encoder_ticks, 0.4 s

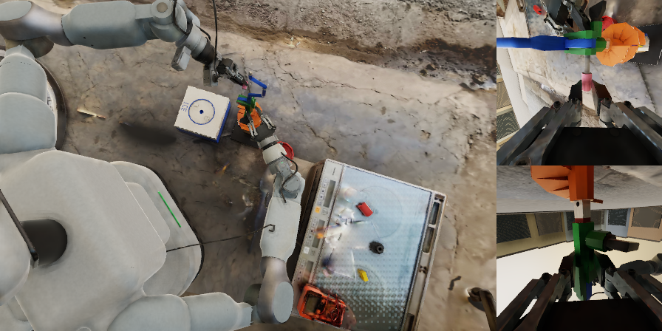R joints -21 60 -42 70 -128 -22 41, 489 119 357, 14 99 1, -99 14 0, 26. L joints 30 -24 10 -103 19 -26 46, 509 182 393, 39 -59 -70, -44 56 -71, 13. Camera 319 -126 1253, 6 9 -99, 83 -56 0
1806,2727,1568,2845,593,1793,2517,26,2390,1777,2162,872,2265,1750,2570,13

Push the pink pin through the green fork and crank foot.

1807,2730,1568,2840,593,1793,2517,0,2406,1790,2162,836,2267,1779,2560,0
